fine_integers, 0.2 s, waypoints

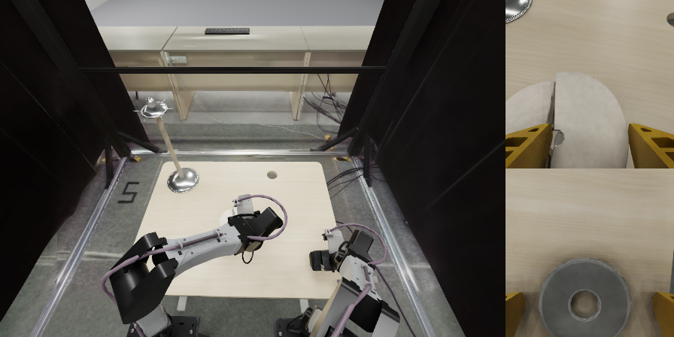R 223 -320 19, 41 3 -91, 9 -100 0, 94. L 329 -10 118, 74 21 -64, 26 -96 -2, 55. Camera -43 -57 830, 64 2 -76, 2 -100 -1
22311,-32037,1879,-30521,-1366,-6641,9367,32904,-1048,11847,-27135,-3499,-12617,5484

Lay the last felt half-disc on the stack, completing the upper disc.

21859,-31733,1392,-30464,-1329,-6444,9360,33119,-800,11682,-27215,-3519,-12386,1416
